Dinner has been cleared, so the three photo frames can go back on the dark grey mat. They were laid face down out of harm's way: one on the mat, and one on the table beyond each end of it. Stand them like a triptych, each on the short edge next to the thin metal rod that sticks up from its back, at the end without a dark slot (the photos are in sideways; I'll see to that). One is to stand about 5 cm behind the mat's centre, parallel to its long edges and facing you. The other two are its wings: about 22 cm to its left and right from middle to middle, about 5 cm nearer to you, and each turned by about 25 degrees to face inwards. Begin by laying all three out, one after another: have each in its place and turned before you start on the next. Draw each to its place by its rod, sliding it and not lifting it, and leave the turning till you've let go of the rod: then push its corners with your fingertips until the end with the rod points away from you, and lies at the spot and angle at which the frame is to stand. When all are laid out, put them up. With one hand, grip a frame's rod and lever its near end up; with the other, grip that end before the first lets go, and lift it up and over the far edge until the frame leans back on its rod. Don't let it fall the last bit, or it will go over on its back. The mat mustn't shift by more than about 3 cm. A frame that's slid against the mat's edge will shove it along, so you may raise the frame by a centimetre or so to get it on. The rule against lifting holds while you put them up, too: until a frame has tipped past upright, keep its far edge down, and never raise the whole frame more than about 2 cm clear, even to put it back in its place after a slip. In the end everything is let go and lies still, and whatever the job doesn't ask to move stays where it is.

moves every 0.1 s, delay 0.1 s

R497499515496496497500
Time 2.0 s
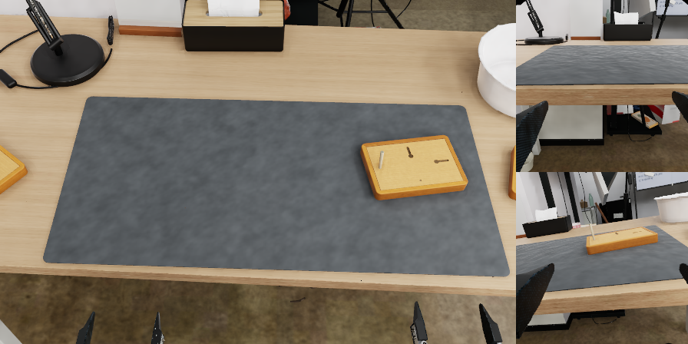C553 R572696342499497600599516501102e591684180 L453707344506500600600497494102e410680191

R495497529492491494500
R497489526495492495500
R497489527495492494460
R494494532492490493460
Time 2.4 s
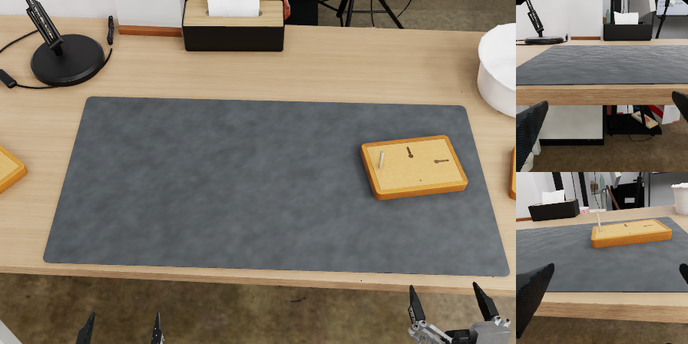C553 R570697351489508599599511510097e599685188 L453707344506500600600497494102e410680191

R498490527496493495460
R498491527495493495468
R495497531491491493480
R498492527495493494490
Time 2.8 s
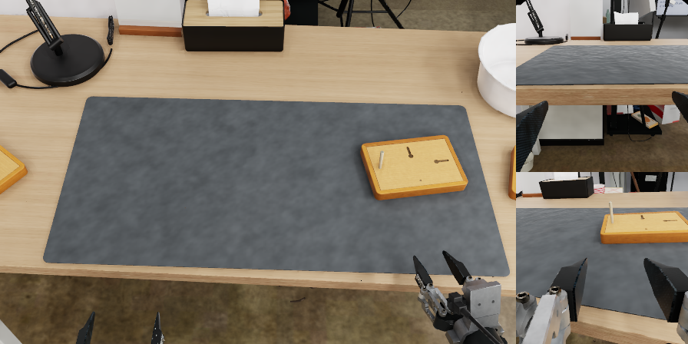C553 R568696362479520596598505521047e608686202 L453707344506500600600497494102e410680191

R496493527495493495500
R494498531491490494500
R498493527495493495500
R499493528495493495500
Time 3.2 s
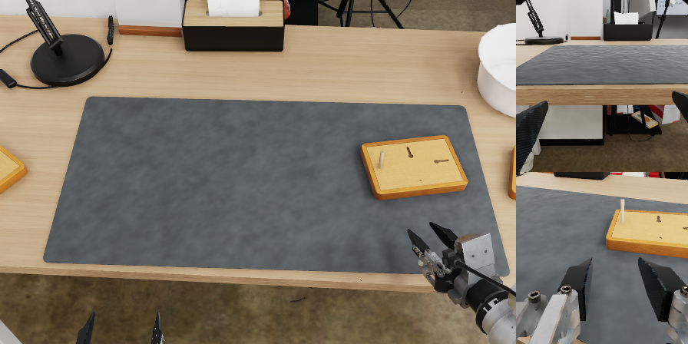C553 R567694373470531590595500532041e616684219 L453707344506500600600497494102e410680191

R494499531491490493500e522478555
R500493528494494494500e521476545
R499495528494493494500
R494500531491490494500
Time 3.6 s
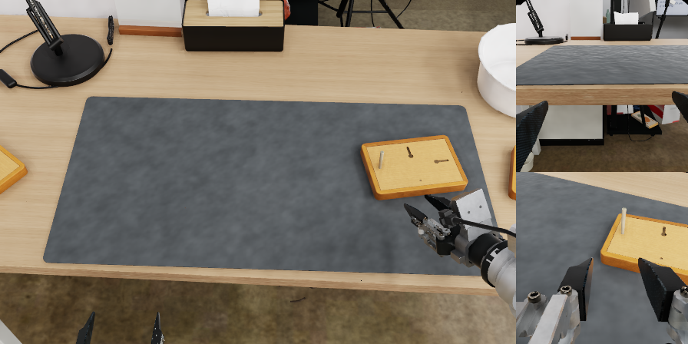C553 R565693383462543582590497543041e623677237 L453707344506500600600497494102e410680191

R501494528494494495500
R501494528495494495500e509470542
R496499526493492494500e508465544
R501497528494494494500
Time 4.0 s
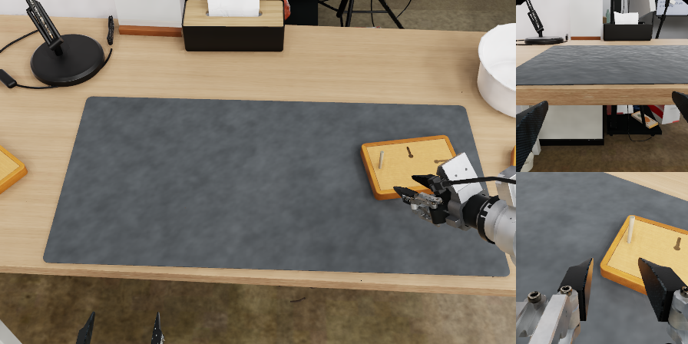C553 R563692393456554572584497554041e626669254 L453707344506500600600497494102e410680191

R501497517496497497500
R500499513497497497500e501480520
R500500513496496497500e502476521
R501498514497497497500
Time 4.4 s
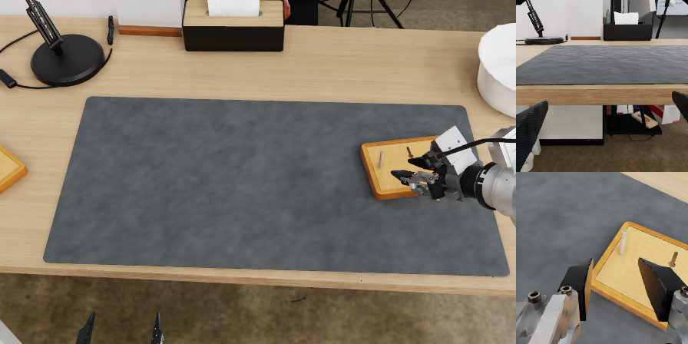C553 R562692399455559567581496558041e626661265 L453707344506500600600497494102e410680191

R501499512497498497500
R499500509497497498500e500483515
R500499509498498499500e501480513
R503500508498499498500
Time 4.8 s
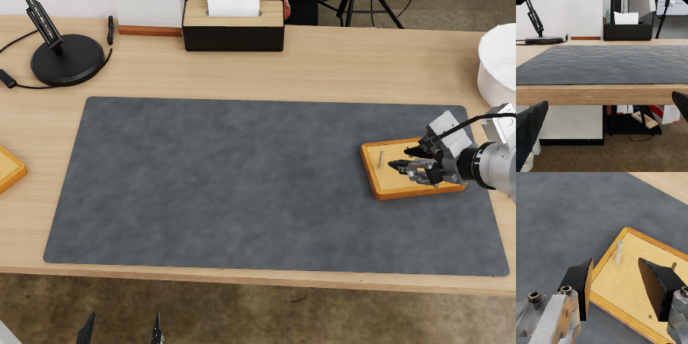C553 R562691403453564561578497563041e625654273 L453707344506500600600497494102e410680191

R502500507498498498500
R500499507499498498500
R501499505e501488506
Re502491502
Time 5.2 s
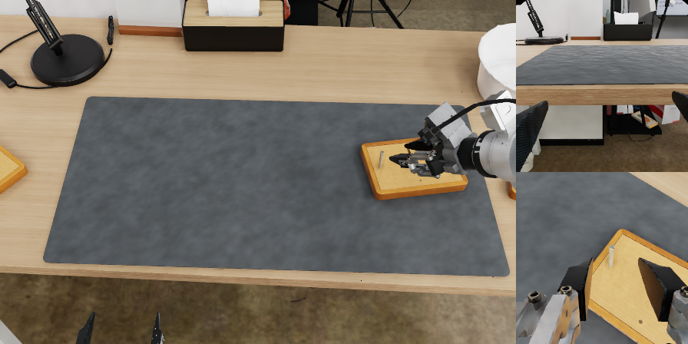C553 R562691406453566559576496565041e625650276 L453707344506500600600497494102e410680191

R503501501
R502501501
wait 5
R493511507
R486523514
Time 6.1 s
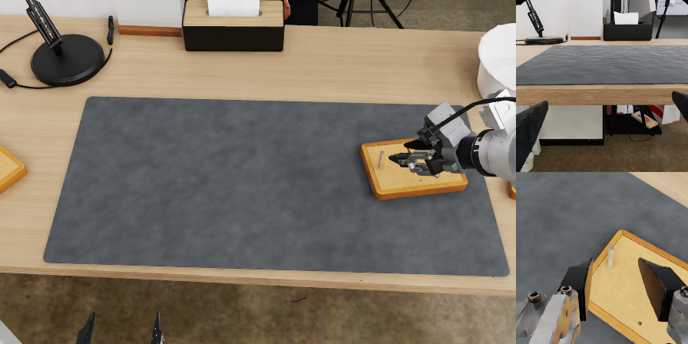C553 R562691407454566559576496565041e625648277 L453707344506500600600497494102e410680191

R487521509
R491522508e492498510
R491524513e490498513
R490521508499500500490
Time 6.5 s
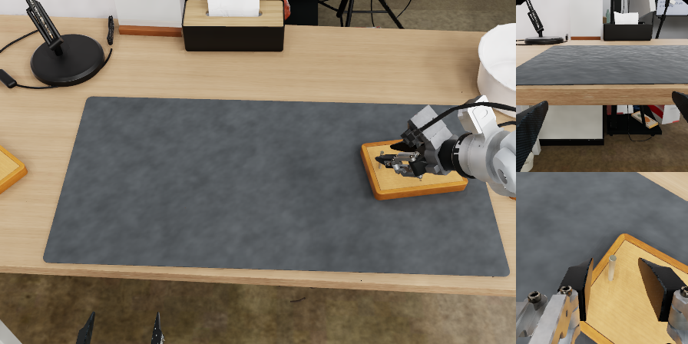C553 R557699412454566559576496564041e621650281 L453707344506500600600497494102e410680191

R495513504499500500490
R499504502500500500462
R499502500499500500468
R499500500499500500480
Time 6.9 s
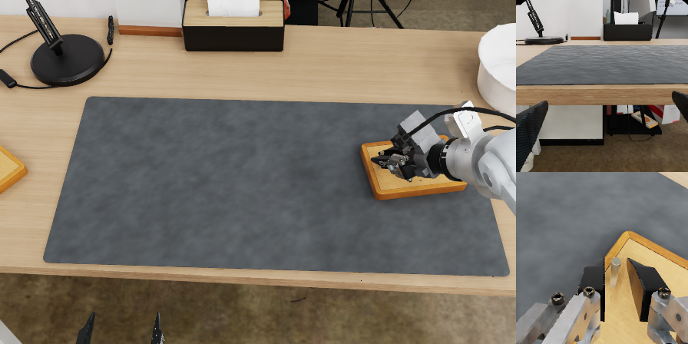C553 R556704414454566559576496564013e619650284 L453707344506500600600497494102e410680191

R499500500500500500495
R499500499500500500495
R499500499500500500495
R485500495 L502498511497503502500
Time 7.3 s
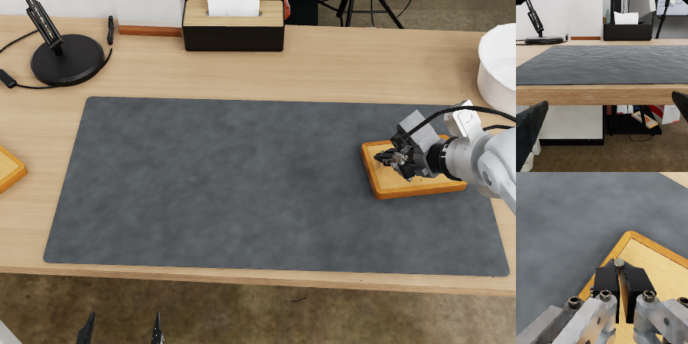C553 R556704414454567559576496564006e619650284 L453707344506500600600497494102e409680191

R470500491 L505495522494507503500
R465500489e498498503 L503489523496507503500
R463500488e498496504 L503488523495507504460
R466500489 L505492525493508504460
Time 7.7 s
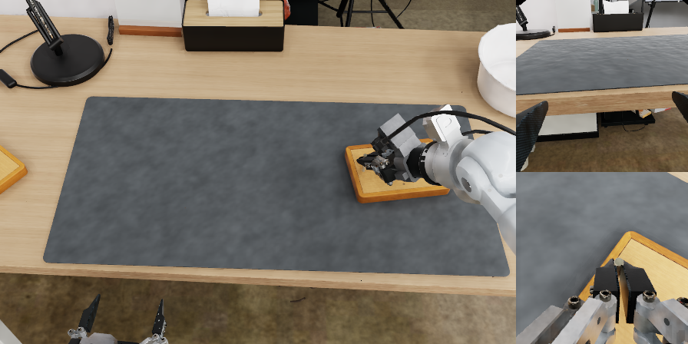C553 R547704412454566559577496564006e618651285 L455708351514509599599500486097e404680197

R468500489 L504487523496506503460
R465500488 L504489522496506503460
R465500489e495497507 L506491524494508504460
R466500489e496492508 L502489523496507504460
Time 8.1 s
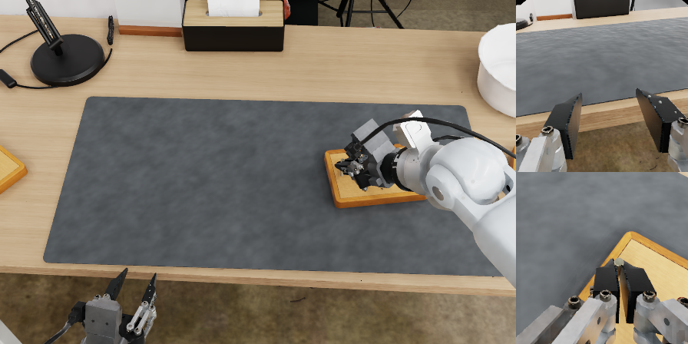C553 R535704409455567559577496563006e616652286 L457706359523520595597502476041e398680207

R467500489 L503489524496507503468
R466499489 L503493526493507504482
R466499488 L501491523495506504500
R466500488e493493510 L503491523495506503500
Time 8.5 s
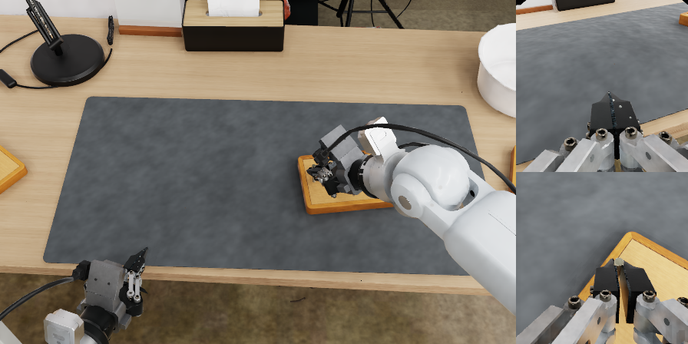C553 R522704405455567559577496564006e613651290 L459703368531529591594505466000e393679220

R466499490e492489512 L505495525493508503500
R468499489 L502492524495506503500
R467499489 L501493524495506504500
R467499490 L505495524493508504500e485482543
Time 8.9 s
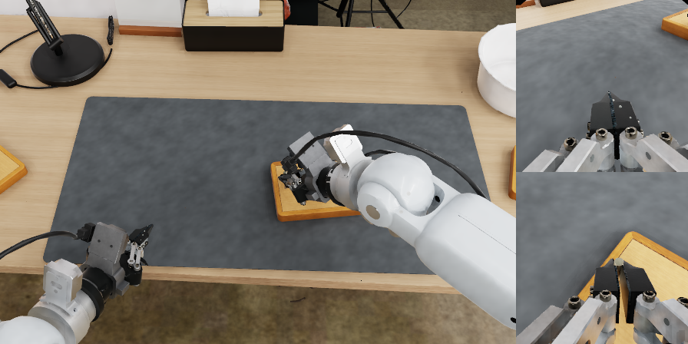C553 R510704402455567559577496564006e609650294 L461701376539538584590505456000e390678233

R467499489e489491512 L501493523495506504500e483478539
R467500488e489486513 L501493526494507505500
R468499490 L506495529491510505500
R474499491 L500491524496505503500e493479536
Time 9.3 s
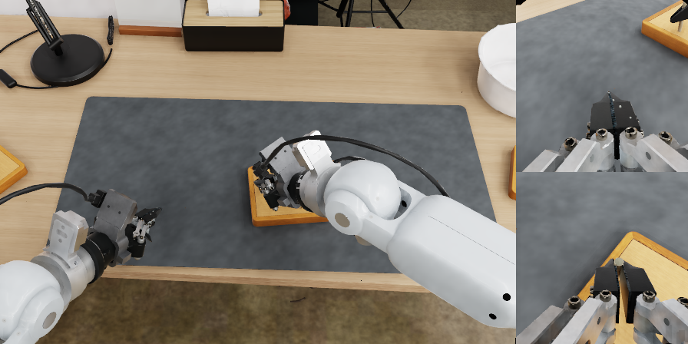C553 R499704399455567559577496563006e604648298 L464700385546549574584505445000e387671249

R482500493 L500492525496505503500e493475537
R488500497e495484509 L504498526491509505500
R489500496500499501525e497478509 L502490537491509505500
R496500498501499499525 L502489539491509506500
